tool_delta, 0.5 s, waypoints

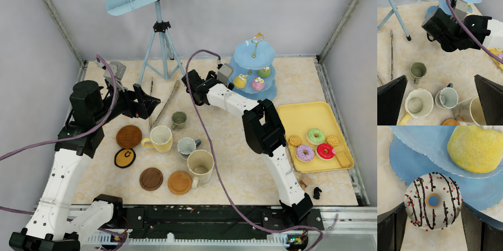R 111 874 659, 59 44 67, 74 2 -67, 66. L -148 625 452, 63 25 74, 77 -37 -53, 89. Camera 950, -3 87 49, 100 4 0

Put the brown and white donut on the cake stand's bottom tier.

R495513537489506500496 L500500500
